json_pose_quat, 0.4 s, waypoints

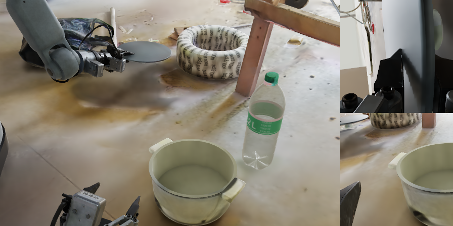R 337 -224 232, 43 89 -18, 89 -45 -10, 75. L 404 573 93, 73 63 -26, -20 -17 -96, 14. Camera 359 -701 721, 12 81 -57, 99 -14 0
{"right": {"position": [0.337, -0.224, 0.232], "rotation": [0.366, -0.671, -0.376, -0.525], "gripper": 0.075}, "left": {"position": [0.404, 0.573, 0.093], "rotation": [0.552, -0.720, 0.335, -0.253], "gripper": 0.014}}

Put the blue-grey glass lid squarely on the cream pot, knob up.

{"right": {"position": [0.346, -0.188, 0.242], "rotation": [0.437, -0.665, -0.336, -0.504]}, "left": {"position": [0.401, 0.475, 0.182], "rotation": [0.367, -0.814, 0.362, -0.267], "gripper": 0.000}}
